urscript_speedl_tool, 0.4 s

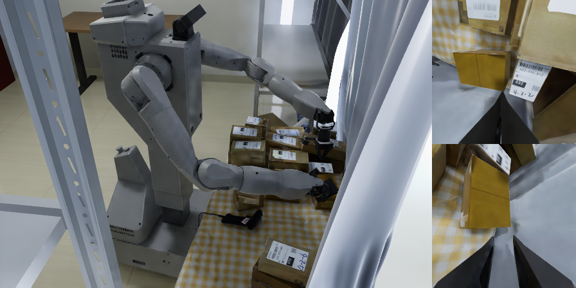R 508 1086 1210, 55 61 56, 74 -67 0, 32. L 516 1055 1420, 1 96 -27, -2 27 96, 0. Base. Camera 1225, 0 56 83, 100 0 0

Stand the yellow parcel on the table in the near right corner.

speedl(in_tool([-0.002, -0.001, 0.012, 0.01, 0.00, 0.01]), a=5) # right
rq_move(163) # right
speedl(in_tool([0.015, 0.001, 0.023, -0.02, 0.03, 0.03]), a=5) # left
rq_move(255) # left
set_base([0.000, 0.000, 0.000])
